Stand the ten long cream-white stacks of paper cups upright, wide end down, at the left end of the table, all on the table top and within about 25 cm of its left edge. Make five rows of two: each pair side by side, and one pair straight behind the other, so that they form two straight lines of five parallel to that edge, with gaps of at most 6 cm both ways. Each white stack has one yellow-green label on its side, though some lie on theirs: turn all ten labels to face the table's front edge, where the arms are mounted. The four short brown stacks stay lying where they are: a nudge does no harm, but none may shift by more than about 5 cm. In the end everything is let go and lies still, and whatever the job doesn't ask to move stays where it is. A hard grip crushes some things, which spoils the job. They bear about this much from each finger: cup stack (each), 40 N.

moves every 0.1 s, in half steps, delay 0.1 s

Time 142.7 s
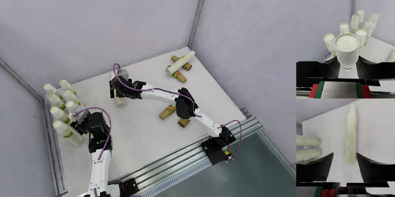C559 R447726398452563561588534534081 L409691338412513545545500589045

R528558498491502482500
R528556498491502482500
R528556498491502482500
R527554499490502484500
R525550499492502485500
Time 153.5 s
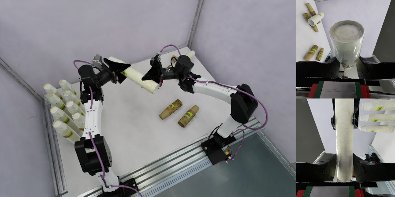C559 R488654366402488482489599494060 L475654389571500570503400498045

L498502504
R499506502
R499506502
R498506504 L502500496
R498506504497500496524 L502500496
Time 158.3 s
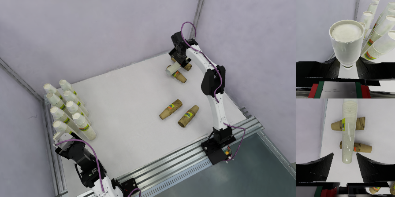C559 R544719456514583554567532433081 L400696314419516556556499583045

R522520501497508492500 L489488490501494507490
R522520501497508492500 L491488491501494507490
R522520501497508492500 L491488491501494507490
R522520501497508492500 L491488491501496507490
R520520500496506494500 L493490492502496505490
R516520499495506496500 L494492495502498505490
R512516497495504496500 L494492495
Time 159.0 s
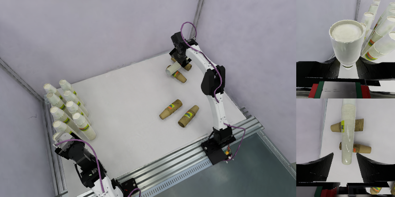C559 R546720457517583554566531432081 L400695313418515555555500583045

R509514495495502497500 L494492495
R507512494 L494492495
R504510495 L495492496
R504508495 L495492496
R504508497 L495492496
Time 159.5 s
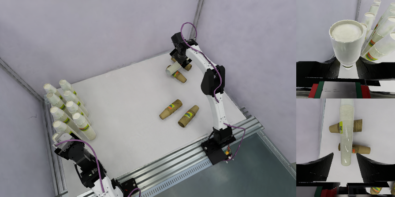C559 R547721457518583553566530431081 L399695313417515554555500584045

R504506497 L497492496
R504506497 L497492496
R504506497 L499492497
R504504497 L499492497
R506498510508504493500 L496500500
R510490520519508489500 L495506502499500502490
R516490536532514480500 L491518505
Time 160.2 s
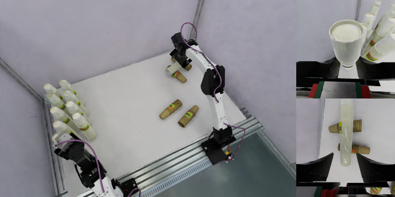C559 R548721458521582554566529431081 L399696313417515554555500584045

R517490548543520474500 L490526506498502499490
R506524538533512476500 L489536508500504500490
R492560523521504479500 L489538510500506500490
R495564520510502487500 L492536512501508503490
R506560525506502492500 L494530513503508504490
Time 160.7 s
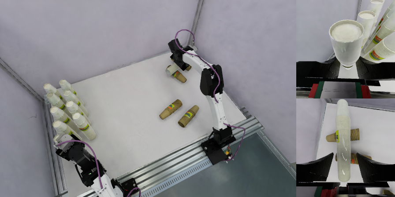C559 R551731462536572560565527429081 L397705313418519554555501583045

R509544524504502495500 L496516509505506504490
R506530516 L496504509506504507490
R506524510502500496485 L497502505505502504514
R507526508502500496485 L500502504503502504509
R508530506500500496472 L501502503502502501534
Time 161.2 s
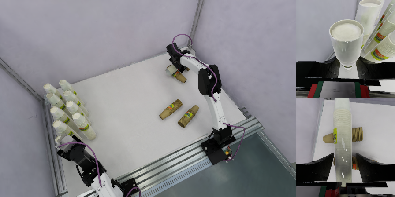C559 R551736464536570561565528429066 L397707315418516556556500583055

R508532502498500495481 L502506501498502499526
R508522502497500496471 L512512494495502496520
R510520498495500496481 L522518486494502495500
R508518497497498496483 L540530468489500490500
R508518497497498496484 L554546452483498485500
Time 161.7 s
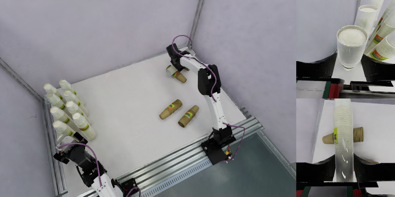C559 R551738465537570562565529429049 L398705313418513556556499583081

R506488496499498497484 L574548442482498476500
R504454495 L588548440483498470500
R497434496500492500490 L612526469494510457500
R489414499500488500490 L627500498501522447500
R446398479505462504490 L639474543502534435500
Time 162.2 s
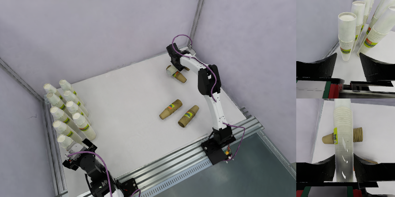C559 R552736464538570561565526429049 L415702309425518563563491577081

R403378456509438509490 L641472571499540427500
R370380419511414514490 L640480588493538421500
R341376396517400519490 L636484595488534422500
R328384386526392525490 L637476598488528422500
R332398383528392529490 L639462599493524421500
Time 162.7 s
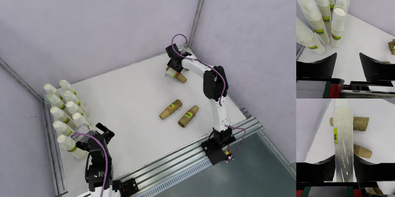C559 R536726447509573568587527459049 L442693329459543581574463557081

R342414381531394532490 L629464601489518424500
R346418381534394536490 L621472599486512427500
R347414375537394539490 L600484587482506440500
R346404367539394543490 L584492575483504452500
R349396360544394547490 L557502547485500466500
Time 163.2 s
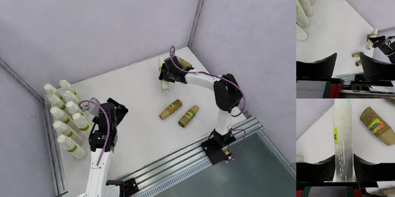C559 R514723420461567563590541513049 L462688352487559580560441554081

R355392354545396550490 L536504526486500478500
R364392347546396553490 L522502506489500486500
R371392342547398555490 L515496496493500492500
R380396333546398557490 L511498490494500495500
R388400325545398559490 L510500489493500497500
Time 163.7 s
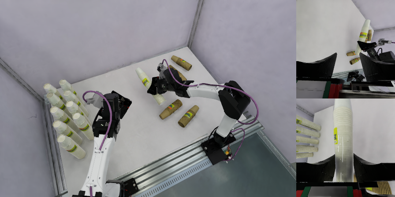C559 R494719391421548538560552560049 L465689357491562578555438556081

R398408328543402558490 L510500489493500497500
R410416331540406556490 L508500488493502497500
R426426357535420552490 L508500488493502497500
R440444374530432545490 L507498490495502497500
R460458411522450533490 L507498490494500499500
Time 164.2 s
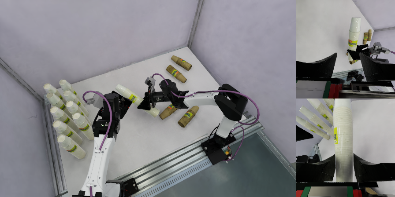C559 R480713364403526501514551585049 L466689356492563578554438556081

R473460436518462526490 L507498490494500499500
R484458459516474523490 L505498489494500499500
R487458472515480520490 L505498489494500499500
R488460474515482520490 L504500491494500499500
R490462475514482518490 L504498491494500499500
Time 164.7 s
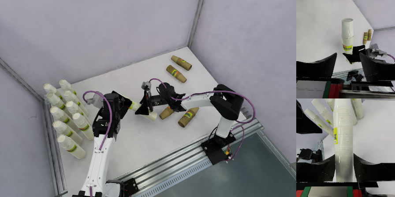C559 R478712359403522492504550587049 L466689356492563578554438556081

R490464475514484518490 L504498491494500499500
R490466475512484517490 L504498491494500499500
R491466476512484517490 L505500489494500499500
R491466476512484517490 L505500489494500499500
R491466476512484517490 L504500491
